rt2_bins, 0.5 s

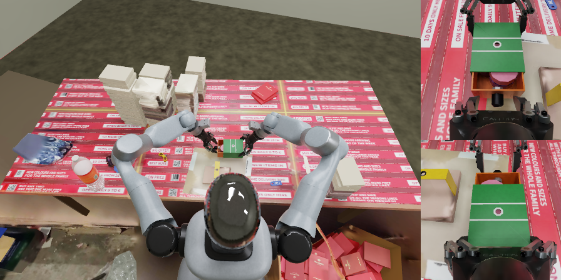R 560 -87 50, 1 51 -86, 100 -1 0, 92. L 563 41 58, 0 -52 -86, -100 1 0, 61. Camera -154 36 1192, 56 3 -83, 3 -100 -2

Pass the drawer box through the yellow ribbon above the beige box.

0 128 128 128 128 128 128 125 128 112 129 128 128 128 104
